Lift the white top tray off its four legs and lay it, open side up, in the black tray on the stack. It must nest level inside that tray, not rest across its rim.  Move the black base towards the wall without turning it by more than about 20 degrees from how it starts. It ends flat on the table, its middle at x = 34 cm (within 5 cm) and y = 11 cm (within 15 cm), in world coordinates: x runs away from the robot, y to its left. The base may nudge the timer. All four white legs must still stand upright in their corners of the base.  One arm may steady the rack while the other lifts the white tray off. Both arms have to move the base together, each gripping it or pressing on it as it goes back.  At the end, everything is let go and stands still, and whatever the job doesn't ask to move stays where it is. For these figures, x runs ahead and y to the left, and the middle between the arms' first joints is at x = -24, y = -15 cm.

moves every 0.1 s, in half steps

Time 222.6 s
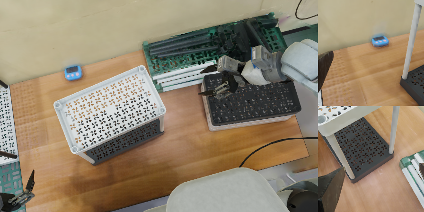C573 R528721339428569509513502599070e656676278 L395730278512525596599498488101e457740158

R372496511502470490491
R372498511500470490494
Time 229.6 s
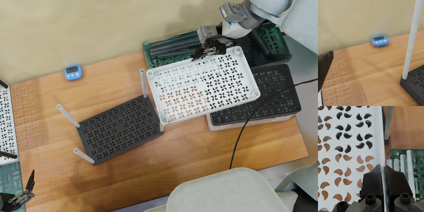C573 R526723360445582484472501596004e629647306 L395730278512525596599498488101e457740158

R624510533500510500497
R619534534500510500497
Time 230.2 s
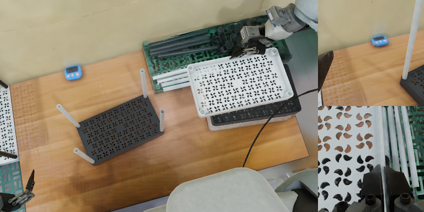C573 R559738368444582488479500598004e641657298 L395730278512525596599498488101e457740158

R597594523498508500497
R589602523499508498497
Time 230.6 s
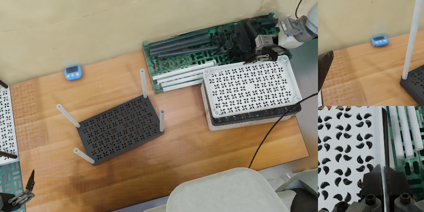C573 R575758372444582490483500599004e642663299 L395730278512525596599498488101e457740158

R553586512
R533560510
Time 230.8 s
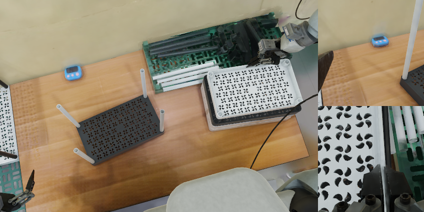C573 R579765373444582490484501599004e642665300 L395730278512525596599498488101e457740158

R523544507
R511522505
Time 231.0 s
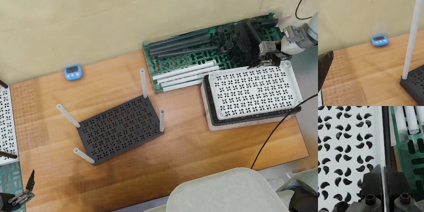C573 R581768373444582490484501599004e641666301 L395730278512525596599498488101e457740158

R506510501
hold
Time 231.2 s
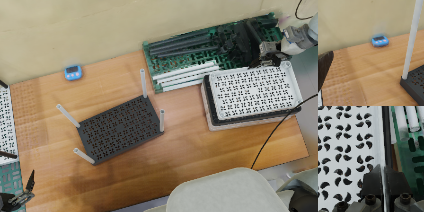C573 R581769373444582490484501599004e641666301 L395730278512525596599498488101e457740158

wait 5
R500514500500502500497
R500528500
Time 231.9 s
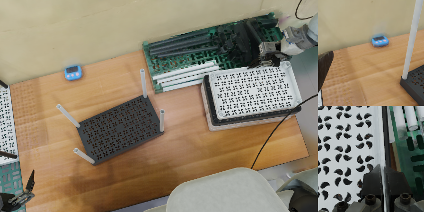C573 R581770374444582491485500599004e641667302 L395730278512525596599498488101e457740158

R501534496
R502532499
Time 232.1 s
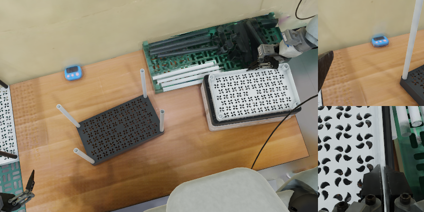C573 R581773373444582491485501599004e640667302 L395730278512525596599498488101e457740158

R502530500
R500530500
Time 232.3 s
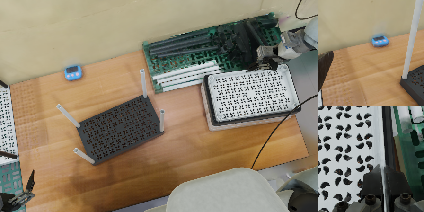C573 R581776373444582491485501599004e640668303 L395730278512525596599498488101e457740158

R500528500
R500526500
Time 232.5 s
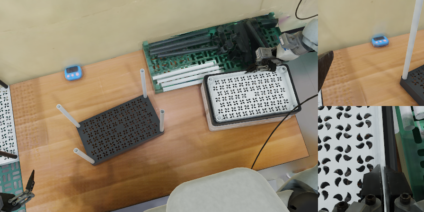C573 R581779373444582491485501599004e639669305 L395730278512525596599498488101e457740158

R502516500
R502506500
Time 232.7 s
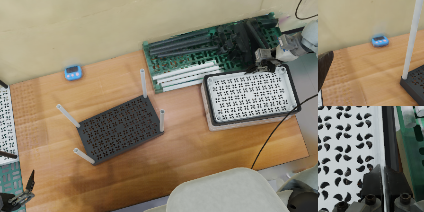C573 R581781373444582491485501599004e638670305 L395730278512525596599498488101e457740158

hold
hold
R500500498500500500514
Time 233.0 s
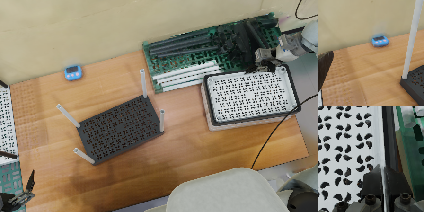C573 R581781373444582491485501599004e638670305 L395730278512525596599498488101e457740158

R500500498500500500506
R500496498500500500505
